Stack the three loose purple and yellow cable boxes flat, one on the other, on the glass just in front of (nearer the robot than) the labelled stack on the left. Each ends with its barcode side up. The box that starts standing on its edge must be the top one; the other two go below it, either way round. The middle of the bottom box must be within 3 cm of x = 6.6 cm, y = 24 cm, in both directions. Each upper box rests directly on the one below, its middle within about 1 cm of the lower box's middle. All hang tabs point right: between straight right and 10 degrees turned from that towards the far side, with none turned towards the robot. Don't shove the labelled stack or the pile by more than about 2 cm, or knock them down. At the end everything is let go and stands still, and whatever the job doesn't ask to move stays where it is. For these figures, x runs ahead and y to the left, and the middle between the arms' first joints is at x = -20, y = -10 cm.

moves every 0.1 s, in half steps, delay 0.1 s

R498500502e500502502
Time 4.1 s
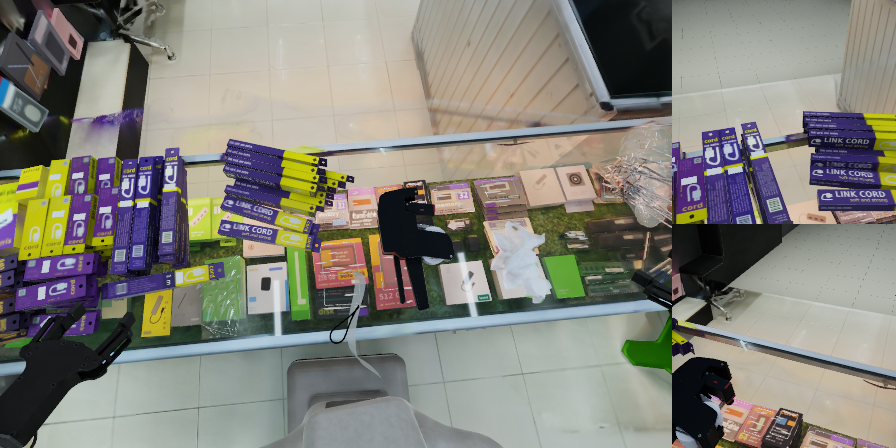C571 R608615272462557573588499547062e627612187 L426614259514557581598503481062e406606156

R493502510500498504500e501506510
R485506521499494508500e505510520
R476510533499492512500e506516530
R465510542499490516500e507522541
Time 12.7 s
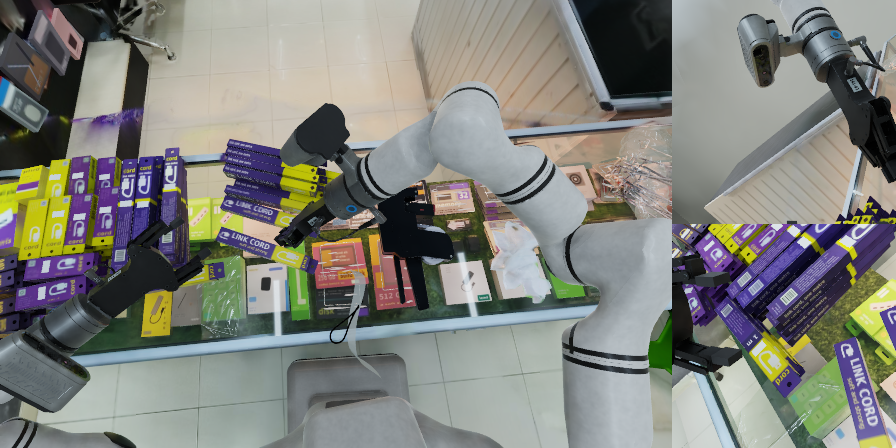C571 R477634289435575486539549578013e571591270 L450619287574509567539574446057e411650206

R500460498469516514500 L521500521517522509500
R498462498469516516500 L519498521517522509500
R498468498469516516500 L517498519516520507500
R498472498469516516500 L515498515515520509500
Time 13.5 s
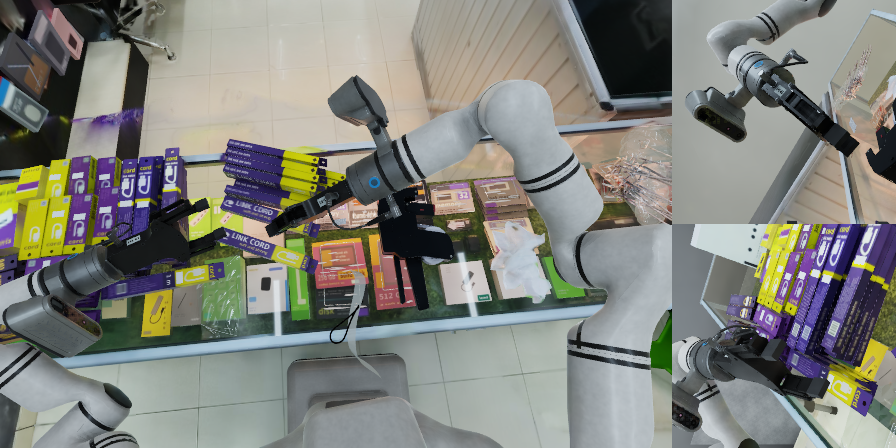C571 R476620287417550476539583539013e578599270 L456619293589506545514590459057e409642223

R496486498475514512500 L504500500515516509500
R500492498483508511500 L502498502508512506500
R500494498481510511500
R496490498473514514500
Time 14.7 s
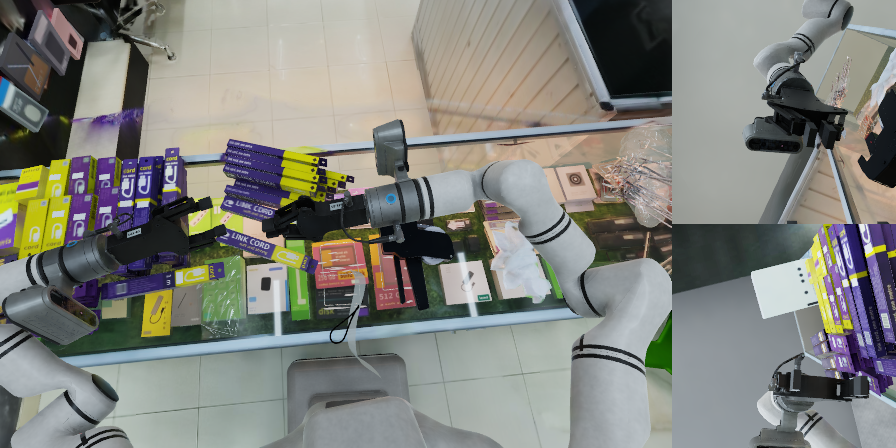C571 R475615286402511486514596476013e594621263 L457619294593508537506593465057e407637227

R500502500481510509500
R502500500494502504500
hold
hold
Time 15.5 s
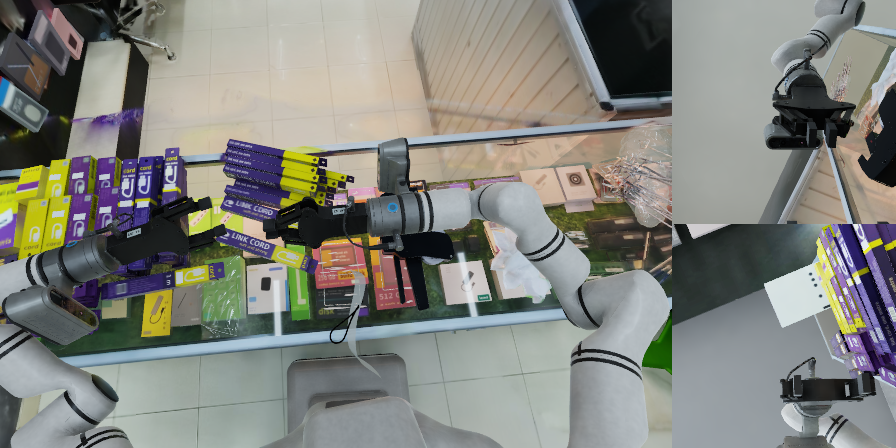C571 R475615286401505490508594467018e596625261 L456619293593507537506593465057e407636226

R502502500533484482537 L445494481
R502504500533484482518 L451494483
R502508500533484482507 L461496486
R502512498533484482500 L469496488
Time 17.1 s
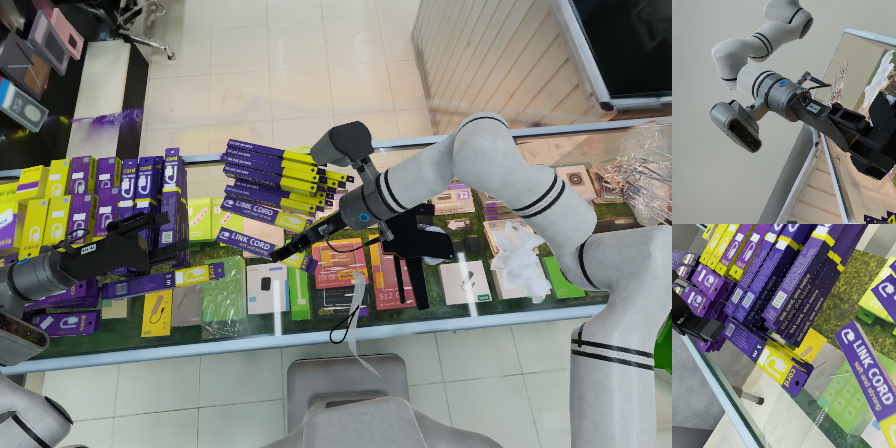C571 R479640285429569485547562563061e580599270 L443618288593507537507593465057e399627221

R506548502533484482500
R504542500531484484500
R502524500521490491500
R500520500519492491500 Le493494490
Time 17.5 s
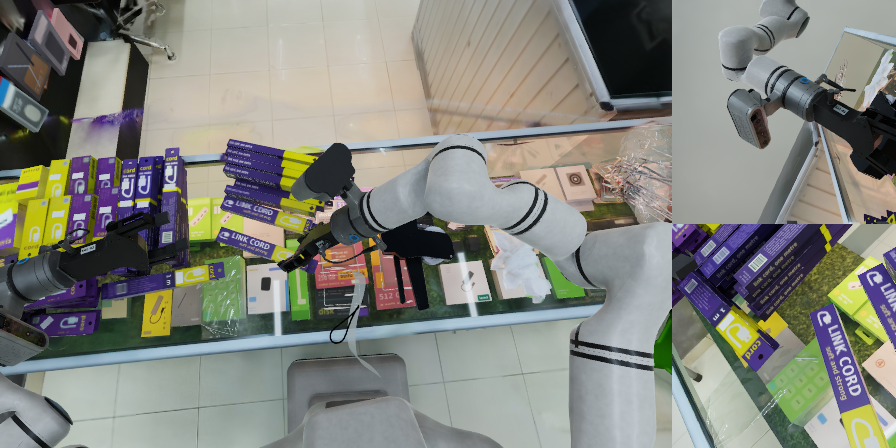C571 R480649285439579493545541579061e578597270 L443618288592507537507593465057e399626221

R502524502521492489500 Le493492490
R502522500521490489500 L496500500
R500510502512494493500
R500508502512494493500
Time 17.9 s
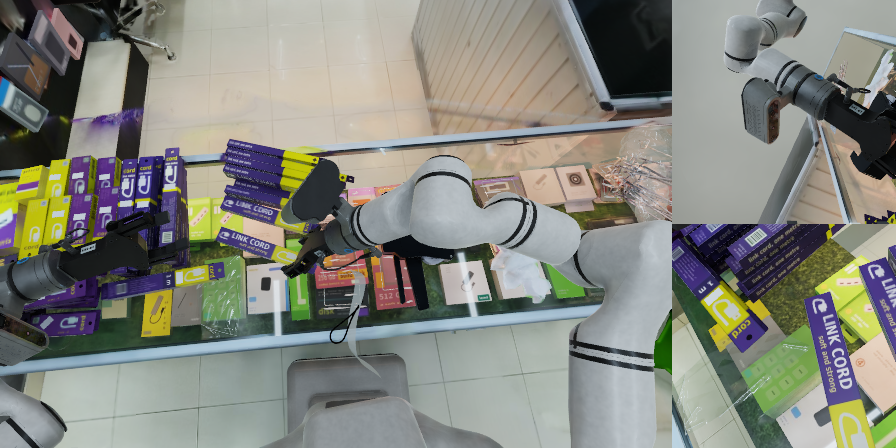C571 R481654285445583500542528586061e577595270 L443618288593507537507593465057e398625220

R500512502514494493500
R500512498514492493500
R500510500514492493500
R500508500512494495500
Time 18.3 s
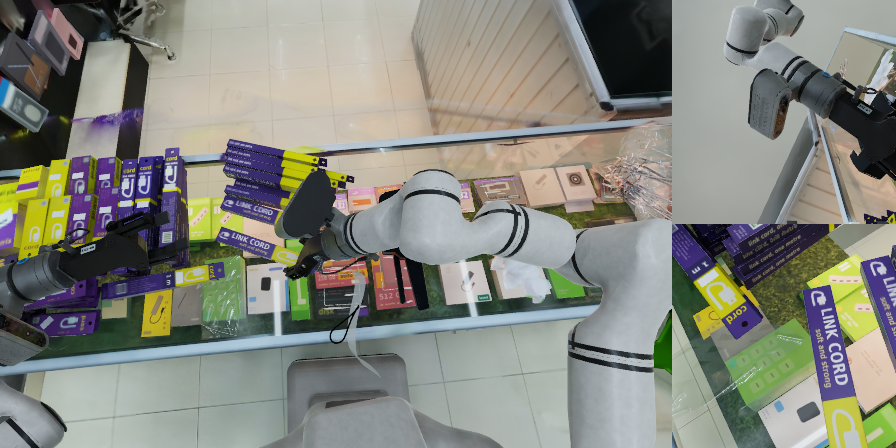C571 R481656286449586506540517590061e575593270 L443618288592507537507593465057e398625219

R500508500519490489500
R500508502529486484500 Le495492492
R496502498519490491500 Le495492492
R496500496506496498500
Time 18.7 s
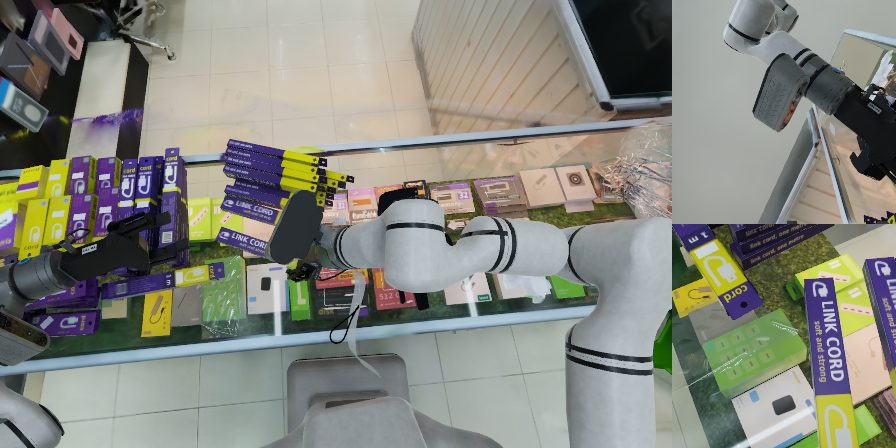C571 R482658286455588515534502594061e572591270 L443618288593507537507593465057e398625219

R500500502
hold
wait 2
R483520509
R471534514
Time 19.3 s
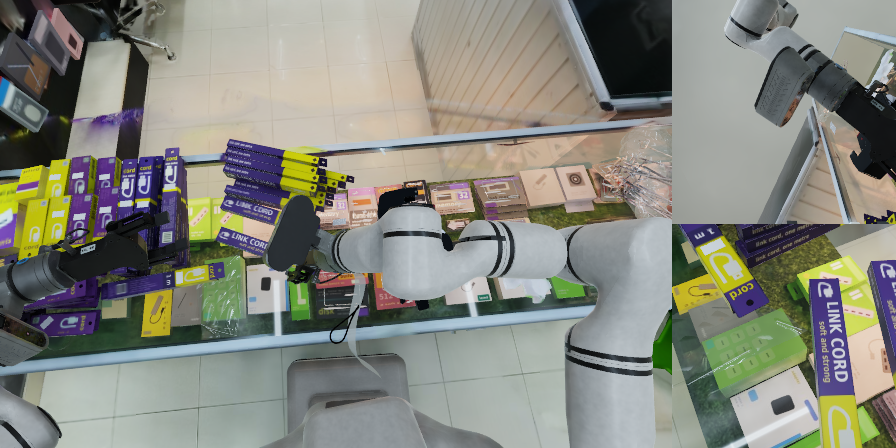C571 R481659286456588516534500594061e571591270 L443618288592507537507593465057e397625218

R469534508500498500500
R482528501500496500495
R494528498500498500495
R500518498
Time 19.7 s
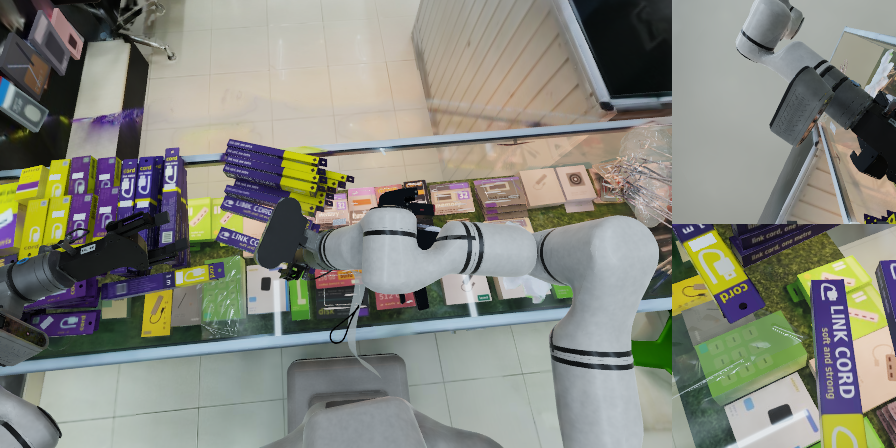C571 R477665288456588516533499595059e567594271 L443618288592507537507593465057e397625218

R500512498498500500491
R498512498500500500491
R498510500500500500460
R498504498500500500462
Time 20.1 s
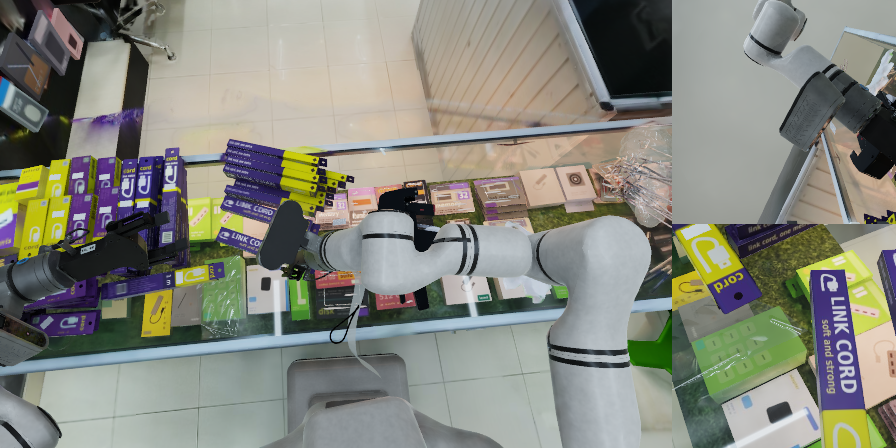C571 R477668288456588516533500595043e567596271 L443618288592507537507593465057e397625218

R498500500500500500475
R500500498500500500489
R500500498500500500489
R498500498500500500489
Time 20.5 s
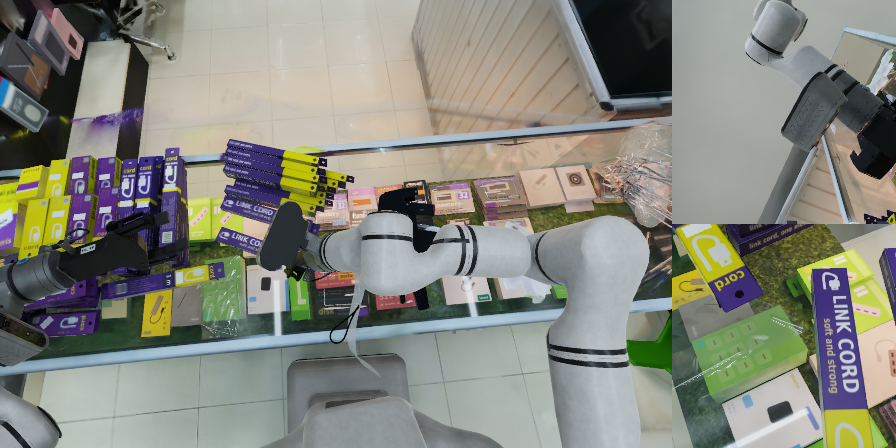C571 R477668288456588516533500595024e567596271 L443618288592507537507593465057e397625218

R500500500
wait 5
R506484498
R514468495
R510474499
R504490500
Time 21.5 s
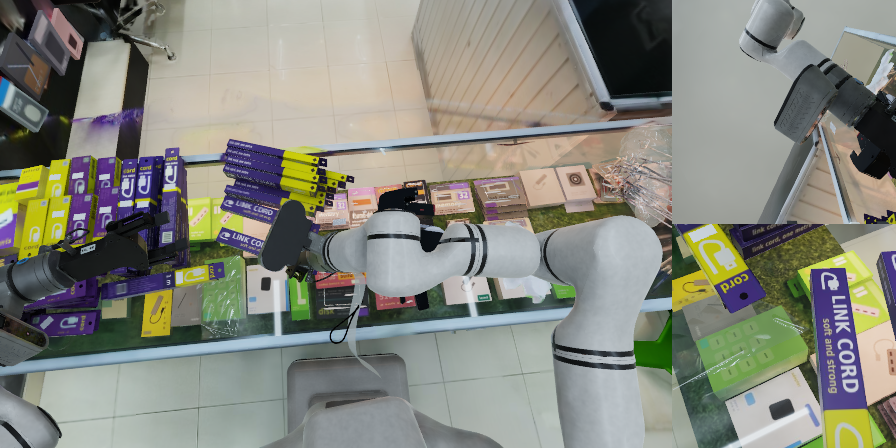C571 R478665287456588516533500594024e568594271 L443618288592507537507593465057e397625218

hold
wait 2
R500470498488506507490
R498440498475512512490
R499448508481512511490 L502500500
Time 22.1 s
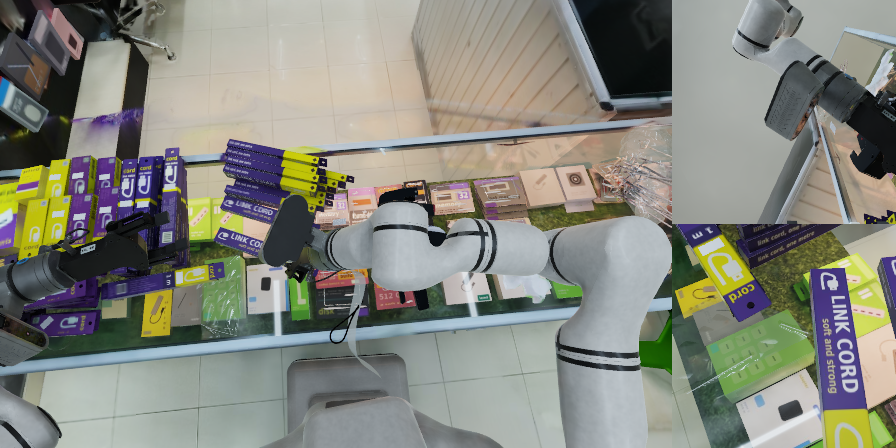C571 R478660286453588511535507594024e570593271 L443618288592507537507593465057e397625218

R502450504479512513490 L504500502
R500438498471514516490 L506500502
R500432506467518518490 L510500503
R500436502467516518490 L512502503
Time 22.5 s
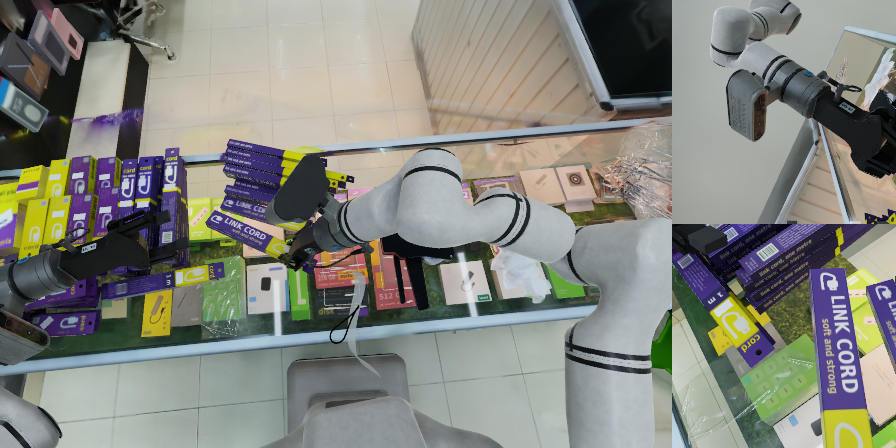C571 R478647286445583500541527587024e573592270 L443618288592508538506593465057e397625218

R500442502469516518490 L512502503
R500446502469516518490 L514502505
R500450502467518516490 L516502505
R500454502467518516490 L516502505
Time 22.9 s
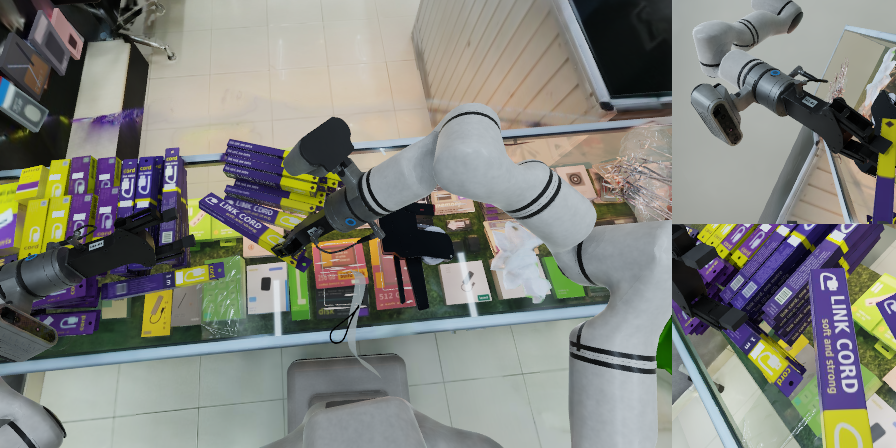C571 R477635286434574489545552573024e575593270 L446618289592508538507593465057e398626218

R498458502467516518490 L516502505
R498462504467516518490 L516502505
R498466502467516518490 L518504505
R498468500467516518490 L518504505
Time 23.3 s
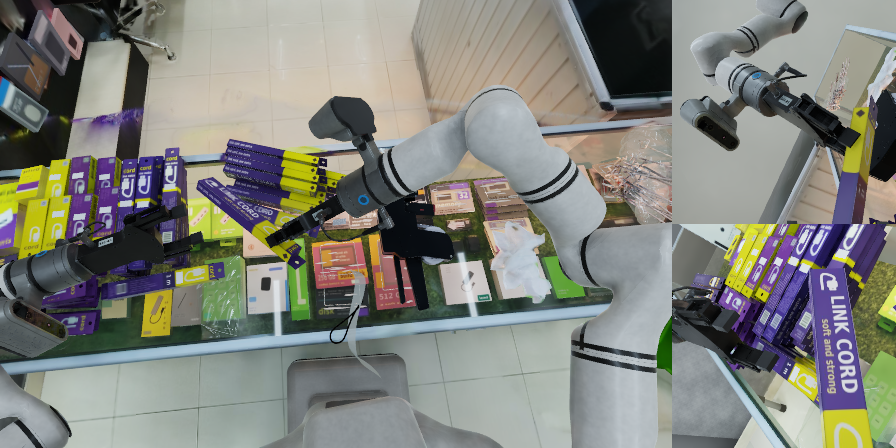C571 R477626286424562481545572552024e578596270 L449618291592508538507593465057e399628218

R496472502467516520490 L518502505
R496476502467516520490 L516502505
R498482500467516518490 L516502505
R498482502469516518490 L516502505
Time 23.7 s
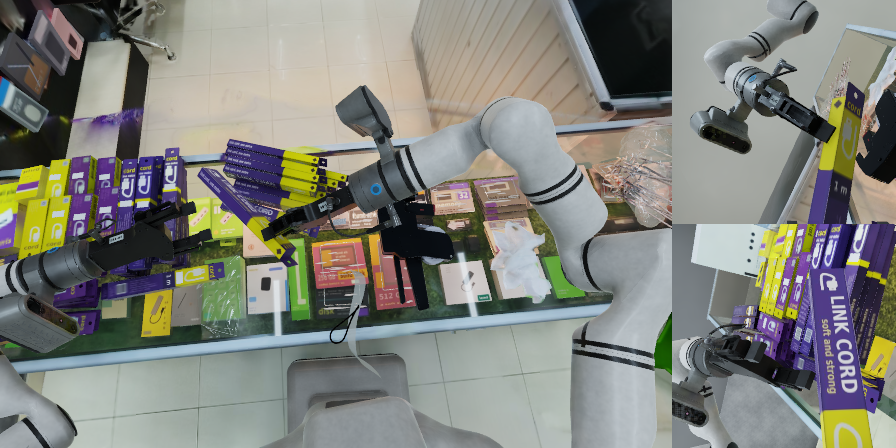C571 R476620286414546478539588528024e583602270 L452619292592508538507593465057e399629218

R498490502481510511490 L510502503
R498492502479510511490 L510502503
R496488500473514516490 L512502505
R500496502481510511490 L510502503
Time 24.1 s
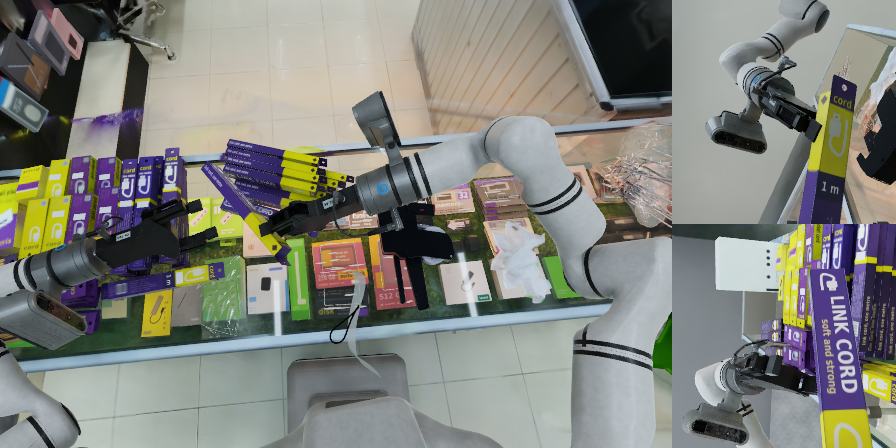C571 R475617286408533479532594509024e587608268 L454619293592508538507593465057e400630219

R500496502479510511490 L510500501
R498490502471514516490 L512500503
R500496502469516518490 L510502503
R500496502469516520490 L510502503
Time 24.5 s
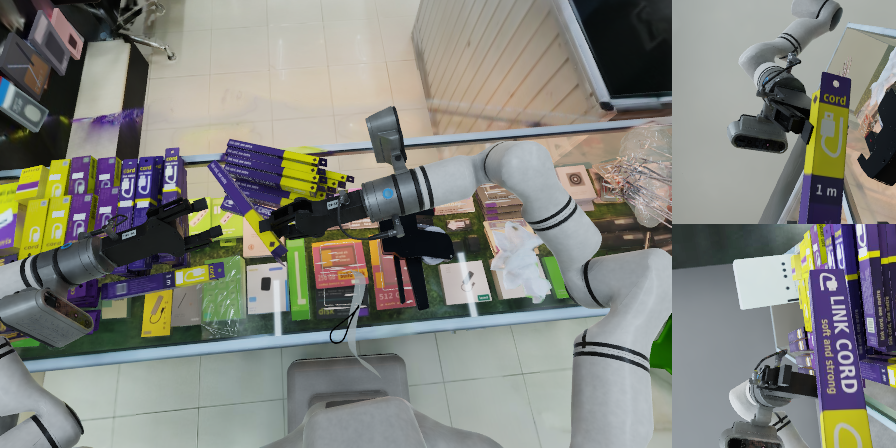C571 R475616286404521482523597489024e592615265 L455619293592508538507593465057e400631219

R500496502467516520490 L508500502
R500498502467516520490 L506500500
R500500502481510511490 L504500500
R500502500494504504490
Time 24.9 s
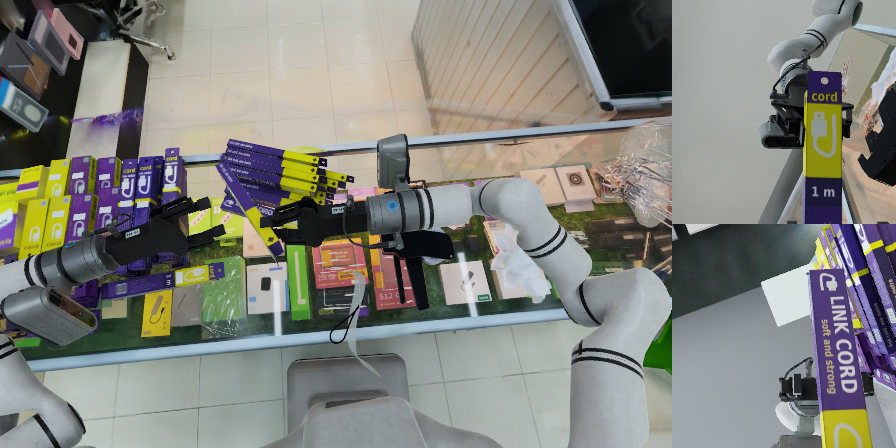C571 R475615286401505490508594467024e596625261 L456619294592508538507593465057e400631219

hold
hold
hold
hold
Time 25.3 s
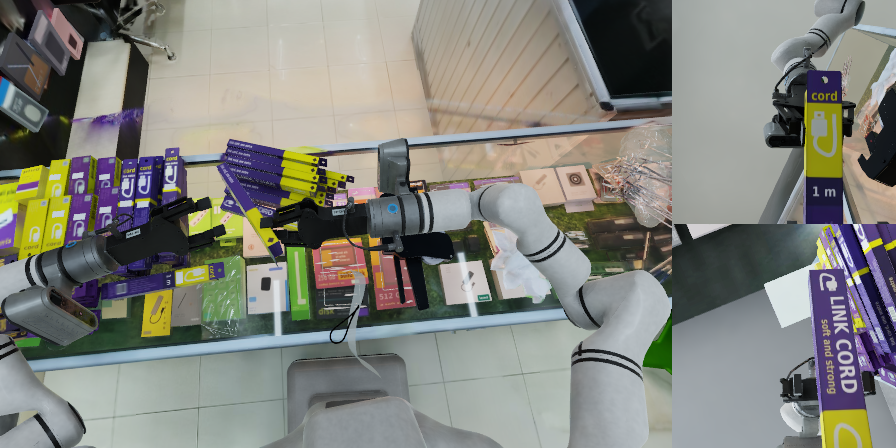C571 R475615286400504491507594465024e596626260 L456619294592508537507593465057e401632219

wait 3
L523502509
R500500502 L547502519
L553502519500500498491
L545502515502500498491
L529502510502500500486
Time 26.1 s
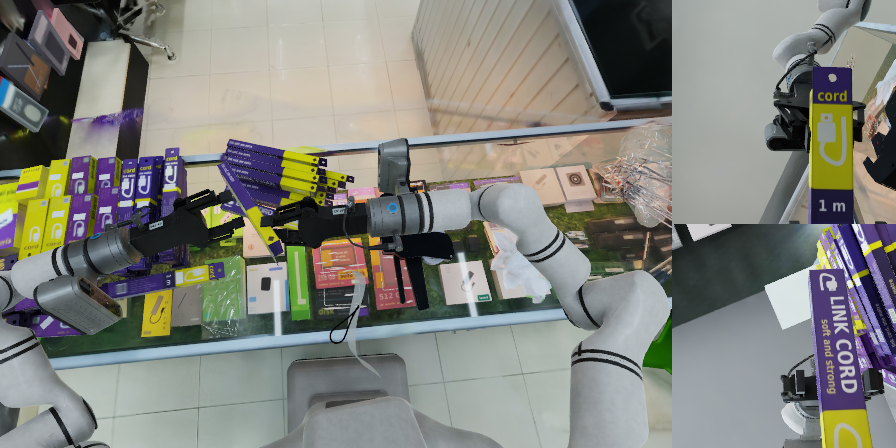C571 R475615286400504491507594465024e596626260 L465620297592507538507593465052e403634220

L516500505500500500491
L506498502500500500473
L502500500500500500477
L500500500500500500485
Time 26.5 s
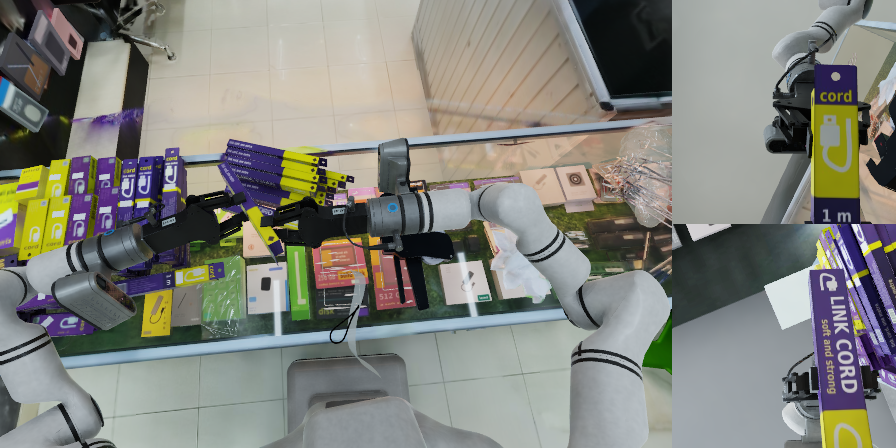C571 R475615286400504491507593465024e596626260 L467620298592507538507593465032e404636221

L500500500500500500489
L500500500500500500489
L500500500500500500489
R500498500500500500522
R500498500500500500522
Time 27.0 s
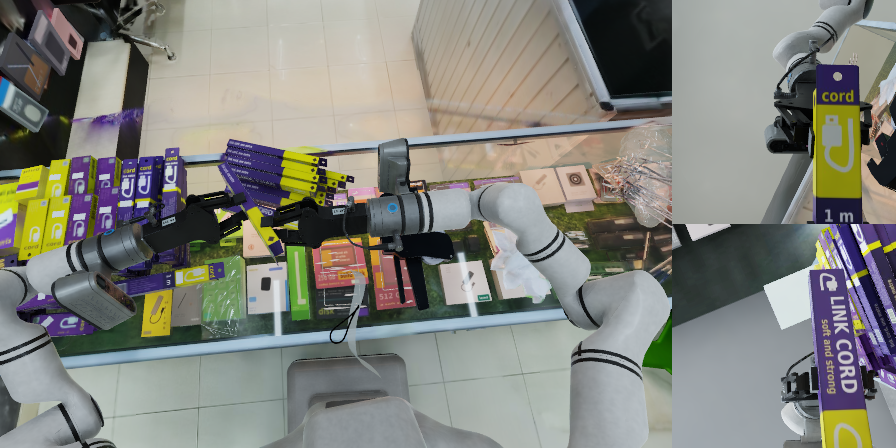C571 R475615286400504491507594465026e596626260 L467620298592507538507593465030e404636221

R500500500500500500516
hold
hold
hold
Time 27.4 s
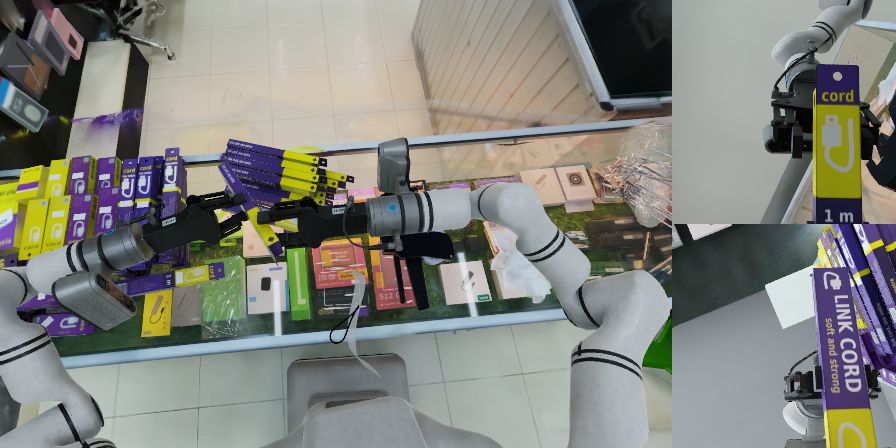C571 R475615286400504491507594465045e597626260 L468620298592507538507593465030e404635221

hold
R516502501 L488498495
R530500502 L479498491
R530502504513492491500 L477500491487494509490
R522504501527486484500 L483504491475486518490
R518500503533484482500 L481502485473482522490
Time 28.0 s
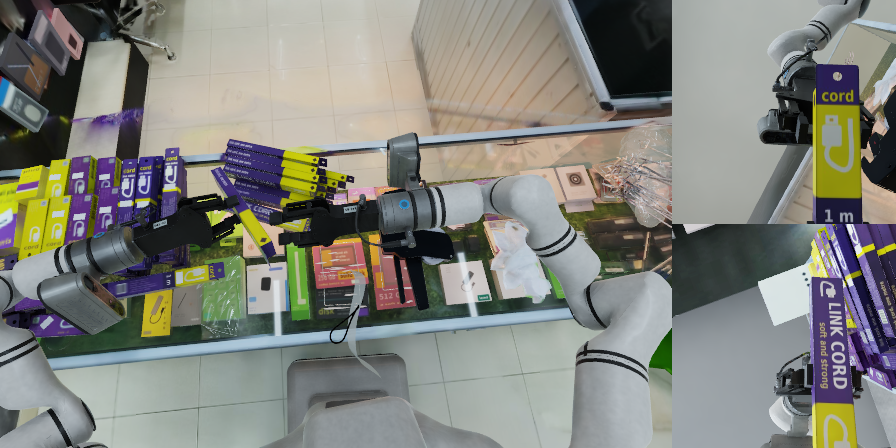C571 R479616287401508488512595472045e598623260 L465620297591513540506591458030e401632219

R520506503533484482500 L473506478472482524490
R522514507531484482500 L464506472472484524490
R522520507531484482500 L458504465472484524490
R517526509533484482500 L452508459472484524490
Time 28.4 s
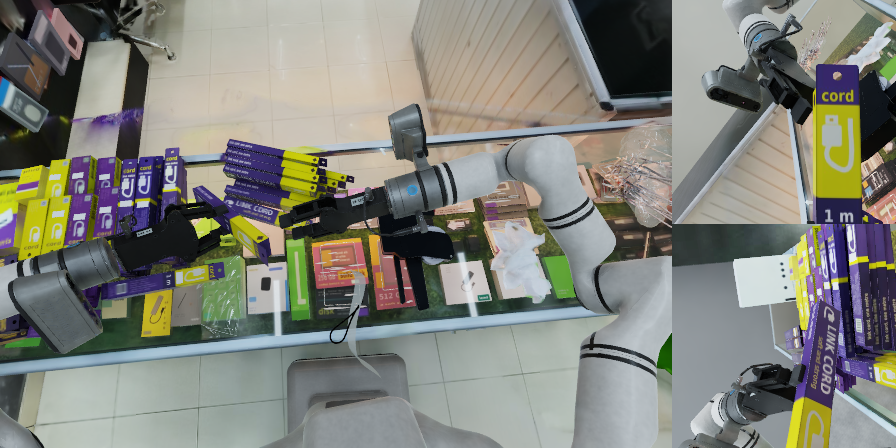C571 R483618287405524480526597497045e594614265 L459620292582534545499580440030e395621212

R513532511533484482500 L451510455472484524490
R509536513531484482500 L447512453470484524490
R505538512531484480500 L445514450470484526490
R501540510531486480500 L441518450470482524490
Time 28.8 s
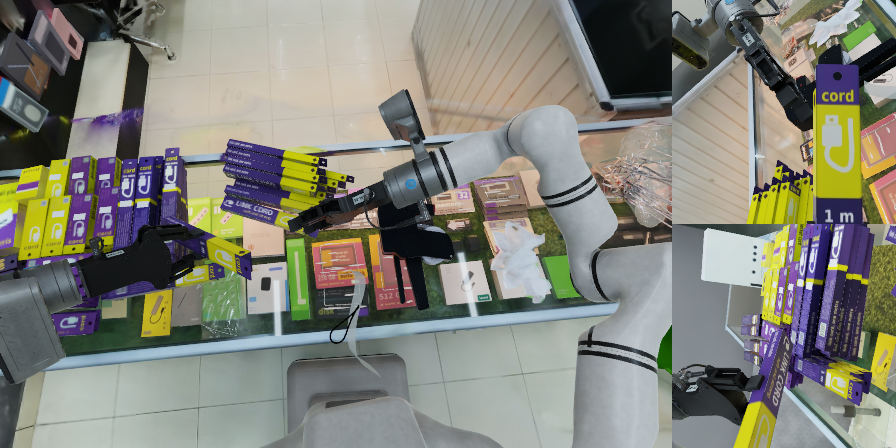C571 R486625290412541477536590524045e589608268 L450622283570556544496565424030e391607205

R499540510531486482500 L441520450471482522490e500444476
R501524508519490489500 L462514470481490515490e501468490
R498524508519490489500 L466516472483490515490
R497538510527486486500 L456526461477486519490
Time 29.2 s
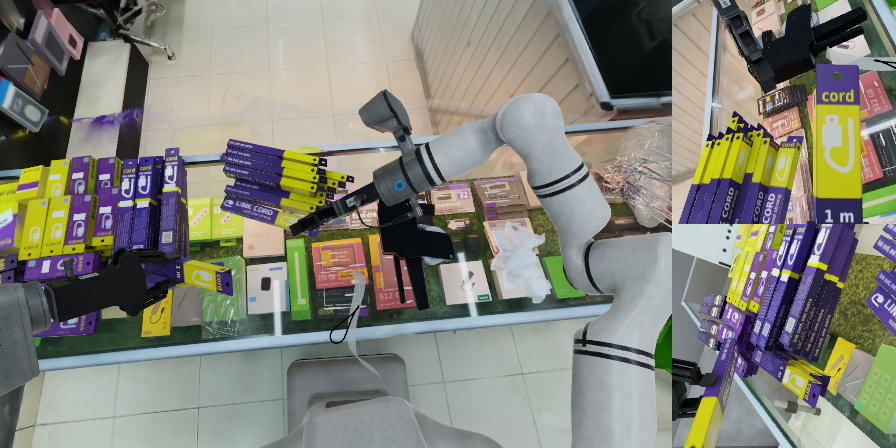C571 R486632292419555479542580543045e584603269 L441626275558571539497550414030e391597201

R498526504517490489500 L466520470483490515490
R496524506517492489500 L468526472481490515490
R495536510527488486500 L460540461473486518490
R494524506519490489500 L470528472481490513490
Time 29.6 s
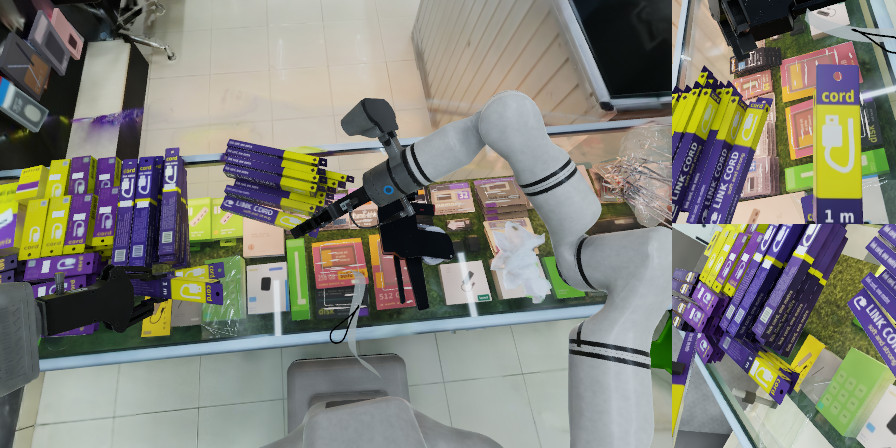C571 R486638294426565482545567559045e580601270 L434631268547582532500536407030e392591199

R494524506521490489500 L473530476481490515490
R493534510529486484500 L466546470475484518490
R491536509531484482500 L468554470473486522490
R492530507529486486500 L477552479475488520490
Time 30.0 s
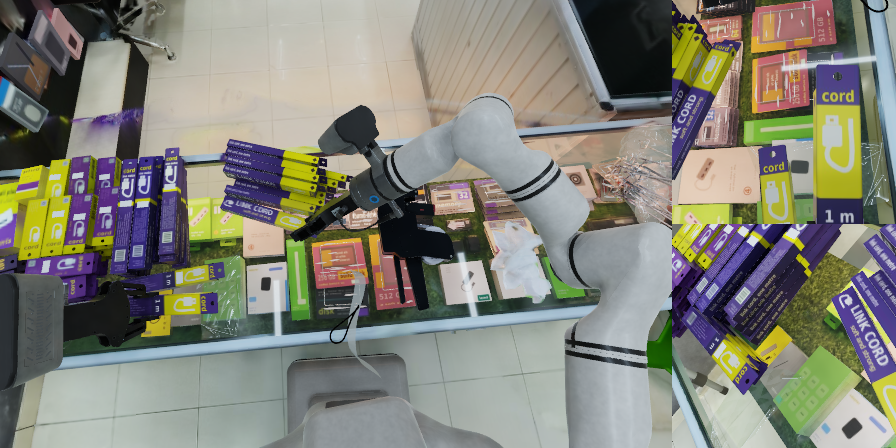C571 R485645295434575488545551573045e577599271 L427640262534592521507520402030e393586199

R494520506521490489500 L487532489483492513490
R496516506519490489500 L494524496485492511490
R494516506519490489500 L496526498483492513490
R494516502517490491500 L498522502487496513490
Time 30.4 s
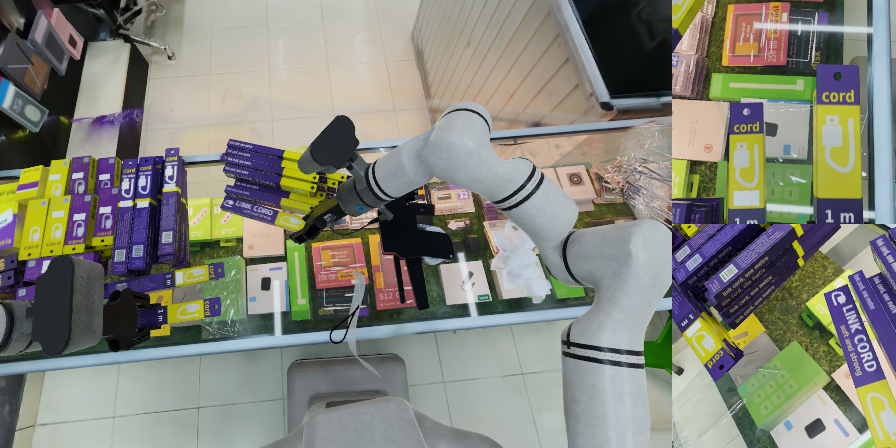C571 R484649297442581496542535584045e574597271 L424648259524597509514506401030e394583203

R496512502514492493500 L500516502491496509490
R498512504517492491500 L502514500496498504490
R496512504519492491500 L502514500498500502490
R496510504517492491500 L500514498
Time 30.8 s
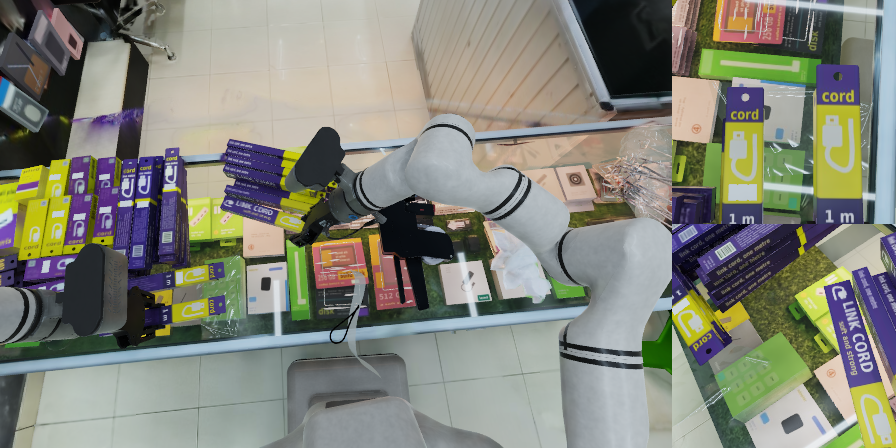C571 R483652297447585502539522590045e572595271 L424652260518598504516501401030e394583208

R498508504514492493500 L500510498498500502490
R496508504519490491500 L498506498
R498512504525488488500
R496508504521490489500
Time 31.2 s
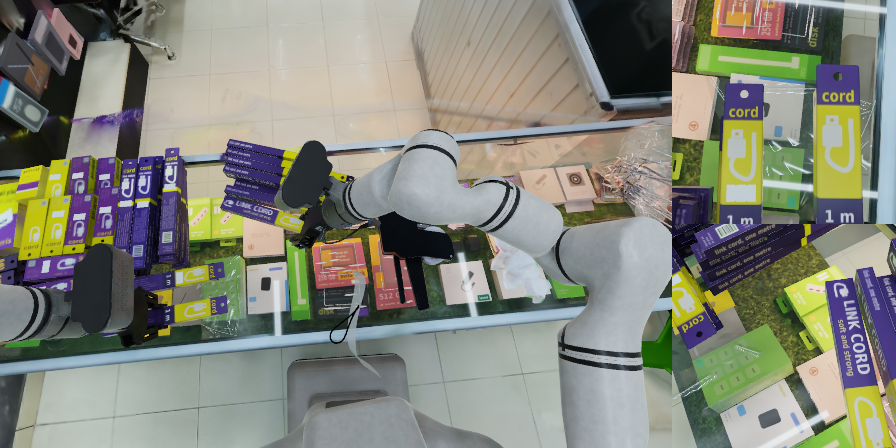C571 R483654298453588510534508594045e571594271 L424653260517598503517500401030e394584209

R498500502510494495500
hold
hold
hold
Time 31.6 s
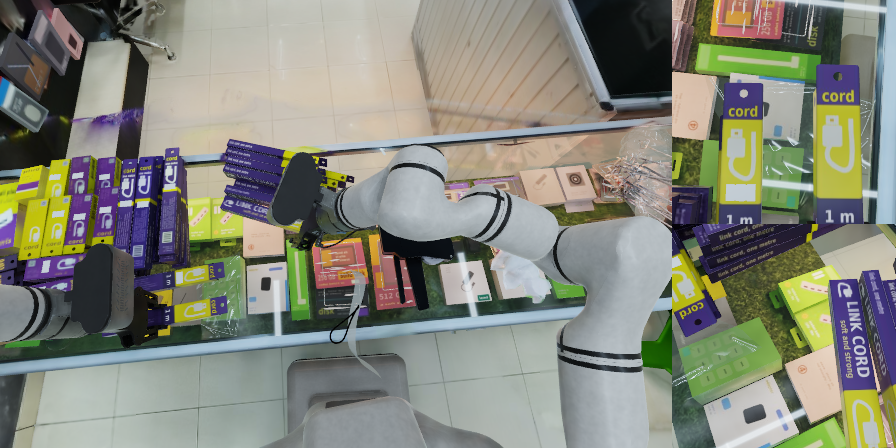C571 R482655298455588514530500595045e569593271 L424653259517598503517500401030e394584209

hold
R485520509 L500524500
R469538516 L500548500
R471550508 L502564498
R480548503 L502566498
R492536501 L502548498
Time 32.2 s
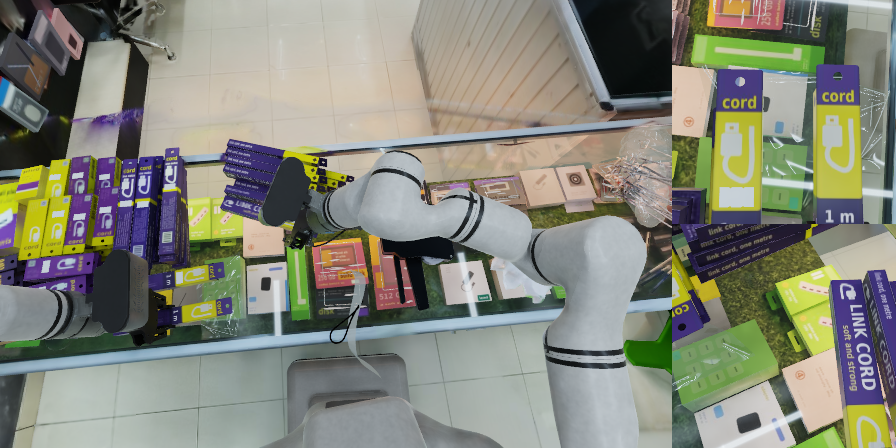C571 R478662301455588514530500595045e565596271 L424663260517599503516500401030e393588209

R498522500 L502530498
R495510488 L502516500
R494506476 L502510498
R492504467 L502506498500500498515
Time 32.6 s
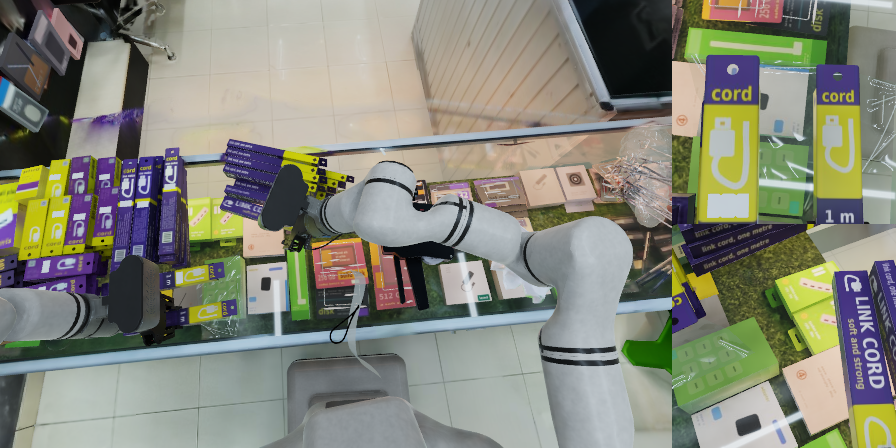C571 R477665300455588515531500595045e565598271 L424668260517599503516500401030e392591208

R492504467 L500502498500500498515
R497494482 L500500498498498500511
R500484494
R507480514 L500484502
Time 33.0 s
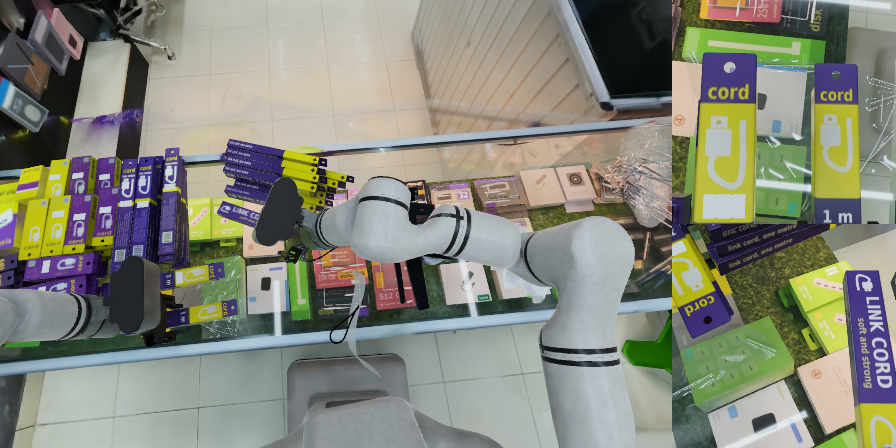C571 R475665295455588514530500595045e564597271 L424669259517598503517500401043e392591208

R508482529 L500470502
R509492523 L500462504
R502496506 L498466502
L498472502
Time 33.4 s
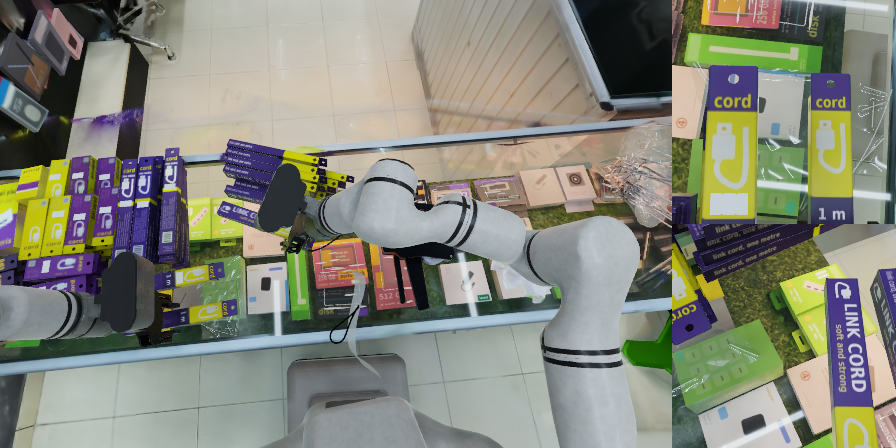C571 R477662299456588514530500595045e564596271 L424664259517598502517499401043e393589209

L498478502
L498480502
L498482502
L498484502
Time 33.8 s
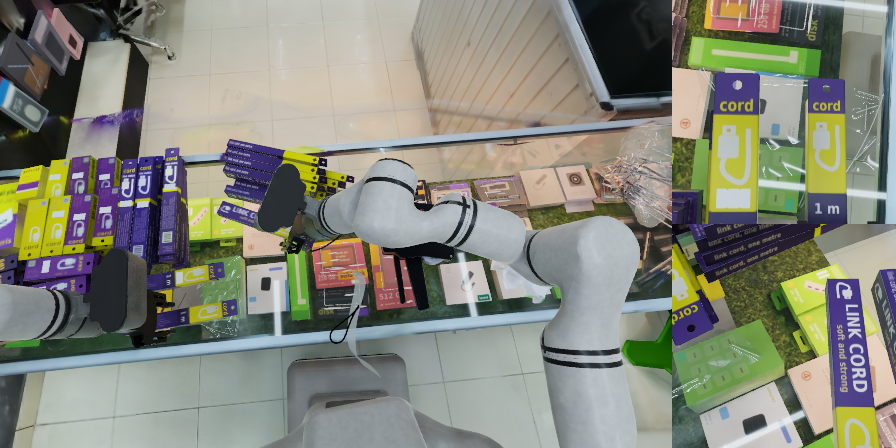C571 R477662299455588514530500595045e564596271 L424660259517598502517499401043e393587209

L500486502
L500486502
L500488502
L498492502
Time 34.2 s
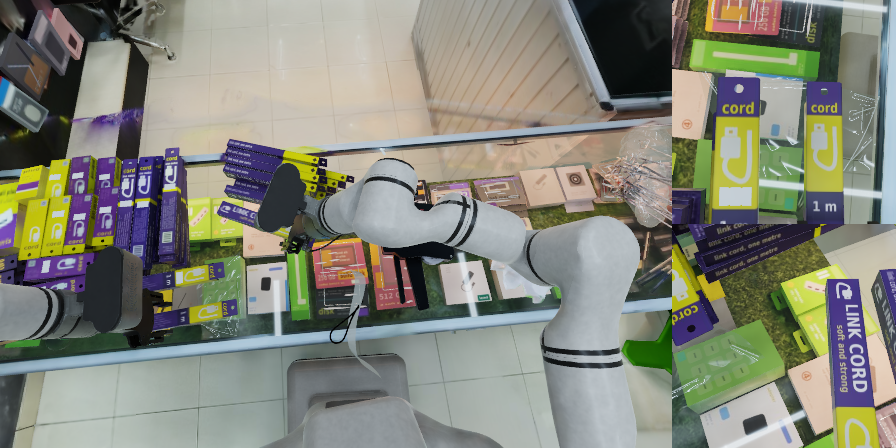C571 R477662299455588514530500595045e564596271 L424657259517598502517499401043e394586209

L498496502
hold
hold
hold
R497504512500506500500 L502482502510506495513
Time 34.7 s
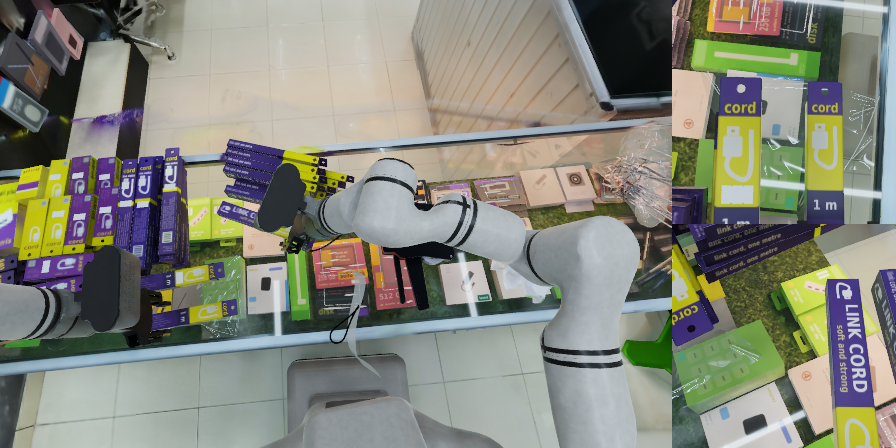C571 R477662299455588514530500595045e564596271 L424657259517598502517499401043e394585208

R494508526500512500500 L504466504519510489513
R497514518500508500500 L502466502517508487508
R498516504 L502470502515506487500
R500522500 L505468508517506487500
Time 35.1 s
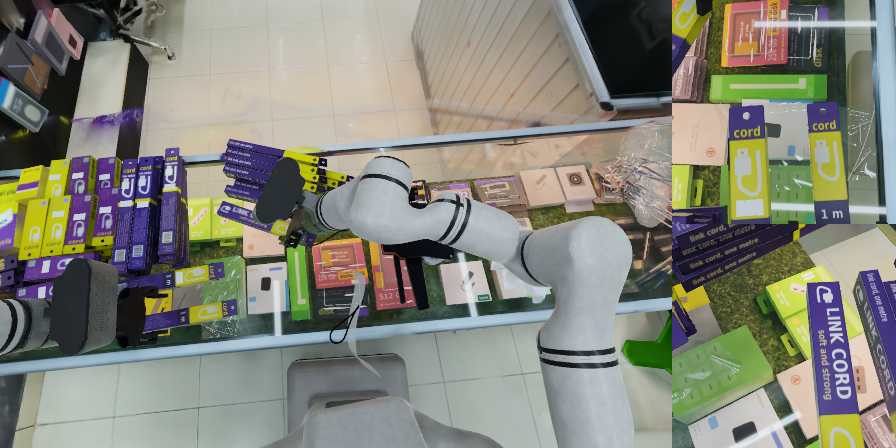C571 R476663302456588516535500594045e563597271 L426650261526596513509511401055e393585202

R500526500 L509470509517508487500
R500522498 L513472513517508485500
R500516498 L515474515517508485500
R500508500500498500467 L519474517517508485500
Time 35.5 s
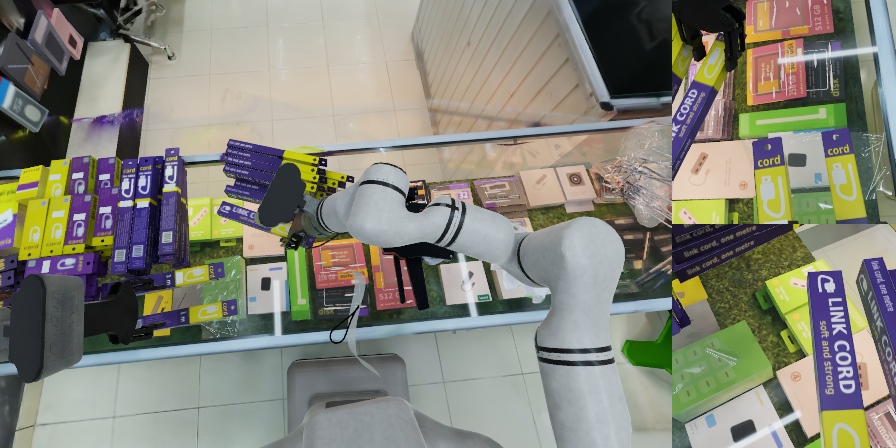C571 R476667302456588516535500594045e563598271 L428642264535590524503524403055e392587197

R500504500500500500467 L521474519519510485500
R500504500500500500478 L523474523519510485500
R500502500502500500489 L522474525519508485500
R500502500500500500489 L524474528519510485500
